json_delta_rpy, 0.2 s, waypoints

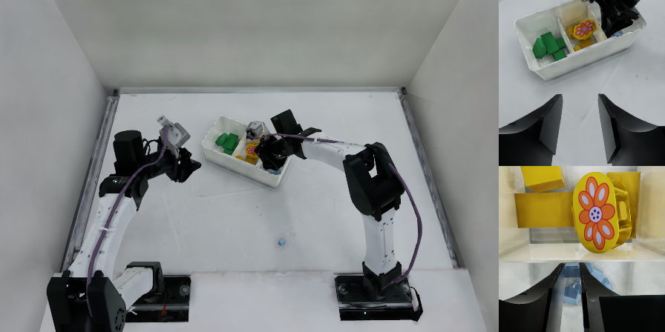R 398 -20 38, 26 56 -79, 90 -43 -1, 15. L 305 192 218, 61 -71 -36, -75 -66 2, 41. Camera -173 42 969, 52 -1 -86, -1 -100 0

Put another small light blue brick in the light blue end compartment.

{"right": {"position": {"x": -0.1, "y": -0.1, "z": 2.5}, "rotation": {"roll": 0.4, "pitch": -0.4, "yaw": 0.0}, "grip": 0.47}, "left": {"position": {"x": 0.0, "y": 0.1, "z": -0.2}, "rotation": {"roll": -0.1, "pitch": 0.1, "yaw": 0.1}, "grip": 0.42}}
